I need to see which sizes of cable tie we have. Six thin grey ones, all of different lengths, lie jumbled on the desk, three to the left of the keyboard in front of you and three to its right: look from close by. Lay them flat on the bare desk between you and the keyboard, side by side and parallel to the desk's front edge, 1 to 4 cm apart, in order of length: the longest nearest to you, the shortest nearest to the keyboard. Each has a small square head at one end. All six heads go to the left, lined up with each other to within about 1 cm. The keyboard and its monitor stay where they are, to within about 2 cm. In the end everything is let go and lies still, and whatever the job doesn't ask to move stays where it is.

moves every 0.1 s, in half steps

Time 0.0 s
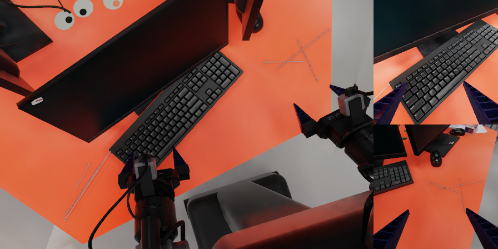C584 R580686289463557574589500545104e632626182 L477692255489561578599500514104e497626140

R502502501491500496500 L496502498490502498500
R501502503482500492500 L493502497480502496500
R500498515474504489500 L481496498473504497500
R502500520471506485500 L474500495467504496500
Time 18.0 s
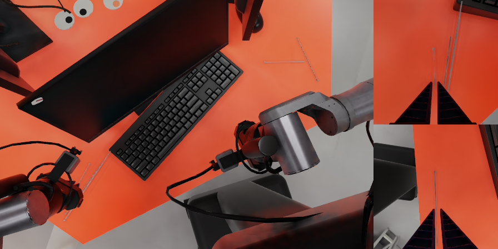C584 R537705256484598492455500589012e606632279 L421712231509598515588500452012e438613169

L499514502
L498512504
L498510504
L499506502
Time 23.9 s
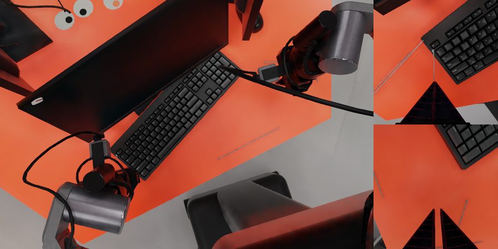C584 R563706304479598495475500597012e631617282 L456703237495599516596501526001e448626166

R526500551502512501500 L564498524501466498500
R523500543500514500500 L559498524501466498500
R517500536499512502500 L560498526503464499500
R516500533501512503500 L559498526503464499500
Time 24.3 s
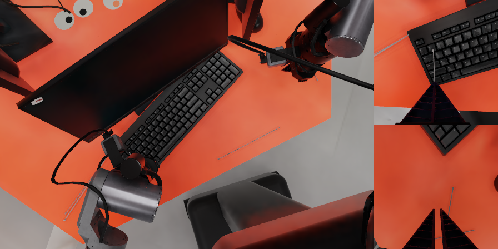C584 R567706313478598497484500599012e632615282 L468704242490598514585501553001e456637173

R511502525499512502500 L561498525501466498500e523536547
R512504518499512502500 L559498526501466498500e519532552
R508502517499510502504 L556498527500466500500
R510502513499510502500 L557500525500464500500
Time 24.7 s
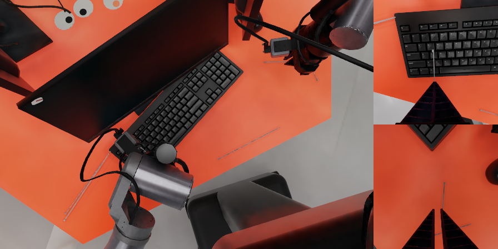C584 R570706317477597498492500600014e633615282 L480703247487598512567500574001e461644184

R509502515499510502500 L556500527500464500500
R508502512499510502500 L555500529500466500500
R507502514501508503500 L545498531499468502500
R508502512 L548500530500468500500e473472606
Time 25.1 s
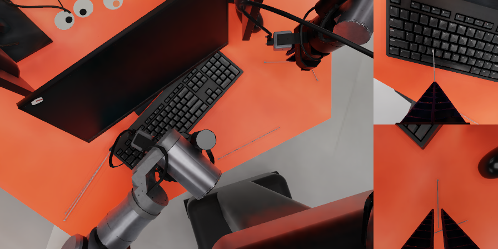C584 R571706320476597500498500600015e633615281 L492703252486599507543500590001e457643202

R506502507 L545500533501468503500
L545500531501466503500
L550500531500466500500e519484587
L546500533499466502500e523482582
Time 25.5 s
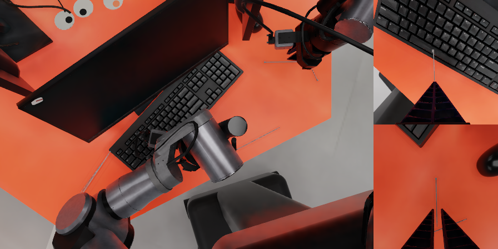C584 R572706321476597500498500600015e633615281 L501703257484599503520500598001e458640218

L547498538499466502500
L548500534500464500500
L546502533500462500500
L546504535499464502500e544490550
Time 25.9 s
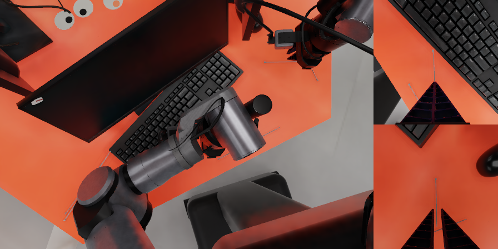C584 R572706321475597500498500600015e633615281 L511703264484599499492500600001e467639230

L545516537499464502500e545492546
L545526537500464500500
L539532530499468502500
L533532530499470502500
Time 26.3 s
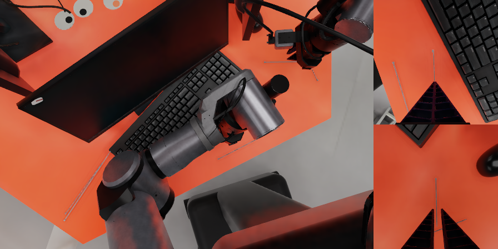C584 R572706321475597500498500600015e633615281 L522709272484599494464500593001e478639237

L523530523500478500500e522484529
L514530517500484500500e509480528
L500526511501492503500
L501522503
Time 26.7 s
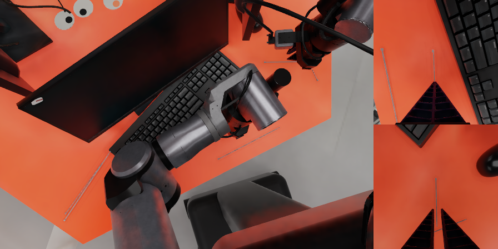C584 R572706321475597500498500600015e633615281 L525714275485599493455500589001e481637240

L500516500e495486515
L499512497e492482518
L493504506
hold
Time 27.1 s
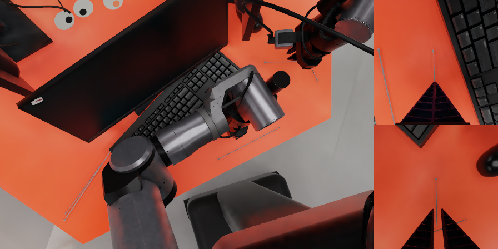C584 R572706321475597500498500600015e633615281 L525717275485599492455500589001e480635242

L499500502500500500514
L500500500500500500511
L500500500500500500507
hold
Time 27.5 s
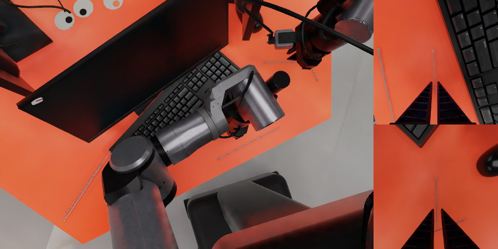C584 R572706321475597500498500600015e633615281 L525717275485599492455500589011e480635243

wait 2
L499486502
L499474502
L499468502
L499470502e486472522
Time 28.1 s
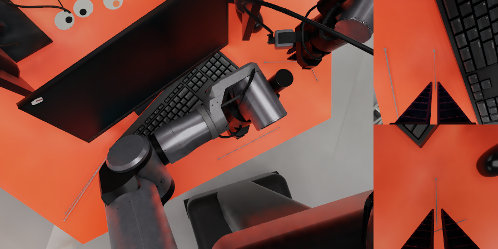C584 R572706321475597500498500600015e633615281 L525712274485599492454501589011e479634244

L501474503e486466527
L498478505
L499484502
L497488501
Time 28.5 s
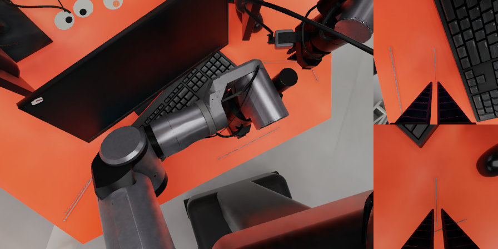C584 R572706321475597500498500600015e633615281 L525708275485599492455500589011e477629247

L499488502e492474518
L500488500e492468523
L496488505
L499490502
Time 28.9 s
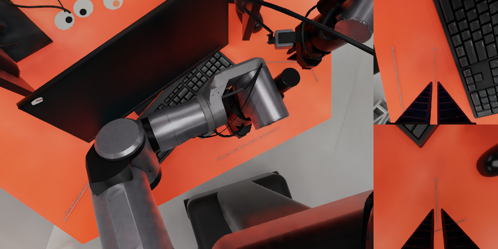C584 R572706321475597500498500600015e633615281 L525706275485599492455500589011e476625250

L499494502
L499496502e498486510
Le498486510
hold
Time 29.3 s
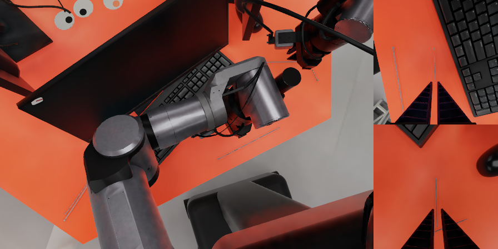C584 R572706321475597500498500600015e633615281 L525705275485599492455500589011e475624251

hold
hold
R501524498
R501548498
R502552495
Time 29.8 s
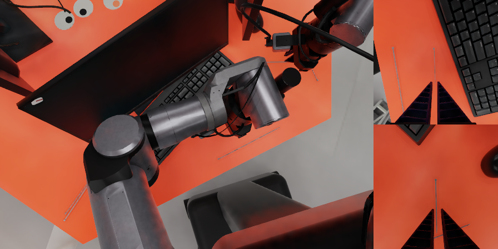C584 R571710321475597500498499600015e632617281 L525705275485599492455500589011e475623251

R503540499
R501526498
R501516498
R501510498
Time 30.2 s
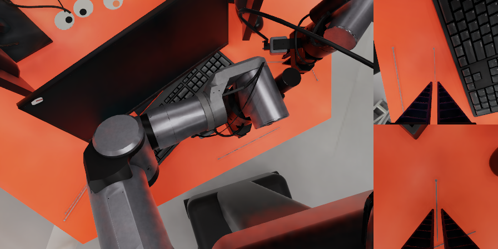C584 R571716321475597500498500600015e630620280 L525705275485599492455500589011e475623251

R501508498
R501506498499500497485
R501502498498500499485
hold
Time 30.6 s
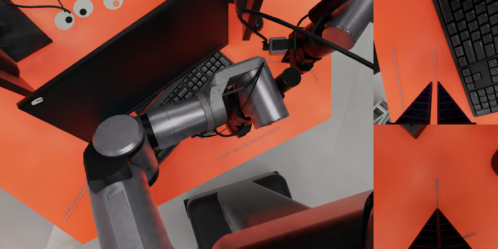C584 R571717321475597499498500600001e629620280 L525705275485599492455500589011e475623251

hold
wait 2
R502494501
R502486501
R497468497
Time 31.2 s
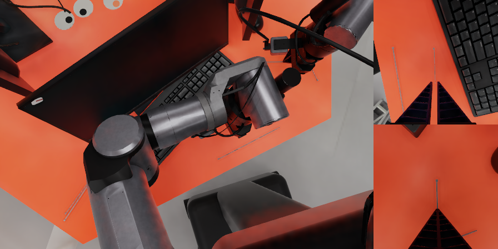C584 R572715320476597499499501600001e630619280 L525705275485599492455500589011e475623251

R489452495
R481446488
R476446481
R483468488
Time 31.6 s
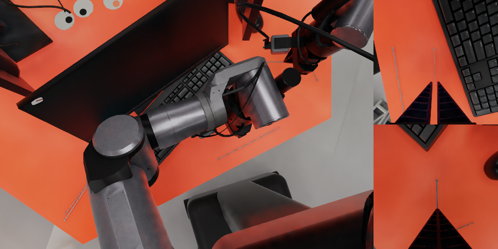C584 R570707317476597499499501600001e633616281 L525705275485599492455500589011e475623251

R492488499
hold
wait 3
R480492480501494498500 L481500483500498500500
R461484459501488498500 L461500463501496498500
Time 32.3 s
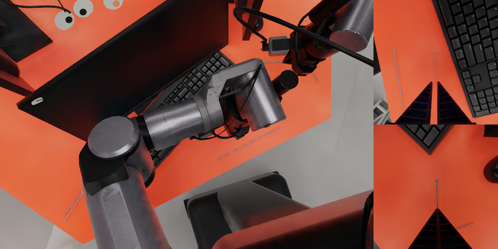C584 R567704315477597499496500600001e632615282 L522705273485599493454500589011e472623249

R448490444499484502500 L450502450501494498500
R451498443499484502500 L452502446502494496500
R452500444500486500500 L454502445500496496500
R450498445500486500500 L454502445500496496500e439486465
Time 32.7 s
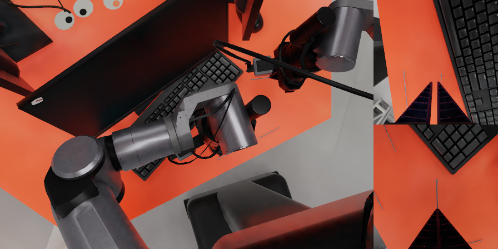C584 R557703304476597497487500599001e629618282 L511705263488599493449500586011e458623241

R451500443500484500500 L453500447502494496500e441484461
R452500444500484500500 L452500446501496498500
R452502444500484500500 L454502445499496497500
R452502446500484500500 L452502446502494496500
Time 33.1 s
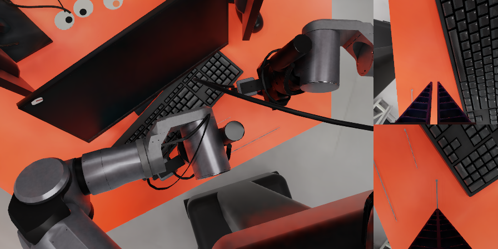C584 R548703294477597495477500597001e623621283 L502705254490599494447500585011e448620234

R452504444500484500500 L452500446502494496500
R452510446500486500500e460530491 L452500444499494497500
R454516445500486500500e457532488 L452500451501494498500
R454520445497486501500 L449502452501494498500
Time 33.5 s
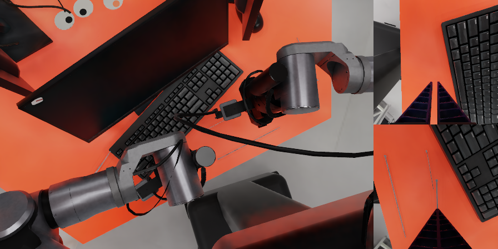C584 R537706281477597492466500594001e614627282 L490705243492600495442499581011e437614220

R474514465498492499500 L471502467
R477514473500492500500 L468500468499496497500e478484451
R471518467500490500500 L454500465502496496500e471468433
R464522458500488500500 L440502456501494498500
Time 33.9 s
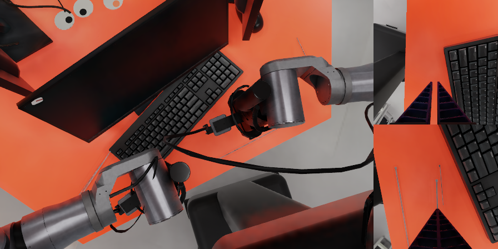C584 R531709274478597490460500591001e607630280 L481705236494600496439500580011e431607208

R472522470500492500500 L443500460502494496500
R480522476500494500500 L437500464501492498500
R484522482 L436500467501494498500
R491518485 L433500473501494498500
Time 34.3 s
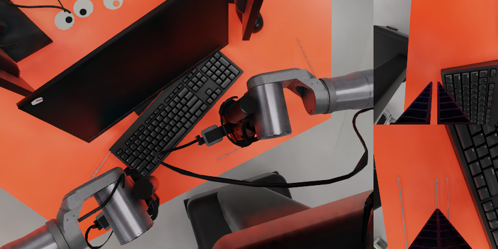C584 R527713270478597490456499590001e603632278 L469705229497600497436500577011e427595197

R498516495 L428502475502492501500
R501516498 L429502478502492501500
R500512496 L427502481501492498500
R500508496 L423502490501492498500
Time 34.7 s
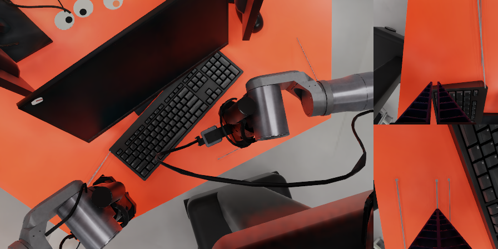C584 R527716270479597490457500590001e602633278 L455704226499600499432500574011e426584191

R499506497 L435502493500494500500
R499504497 L442502498503492499500
R499502497 L438502501503490499500
R497502497500498500514 L438502501502490501500
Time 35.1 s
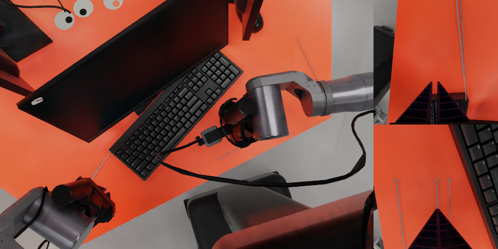C584 R527716270479597490456500590003e602633277 L443705226500600500428500569011e427579189

R497502497500498500511 L448502504503490499500
R498488499500498500507 L458500506503490497500
R500474500 L460500507503492499500
R499458502 L472502505503492499500
